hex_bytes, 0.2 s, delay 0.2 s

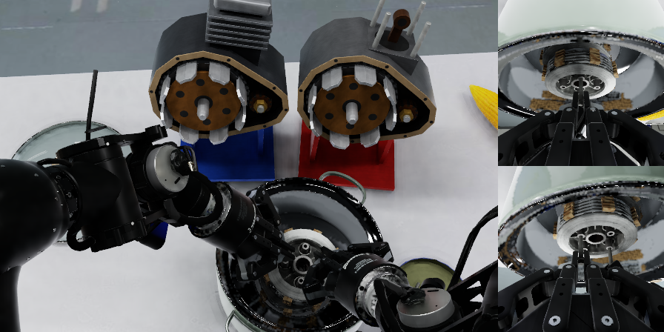R 105 774 259, -29 79 54, -89 -1 -46, 9. L 50 772 267, 61 79 -7, 11 0 99, 9. Camera 902, 0 89 46, 100 0 0

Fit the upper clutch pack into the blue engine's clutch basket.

8088018008028097F5C5F80180C7FF800800800FFF
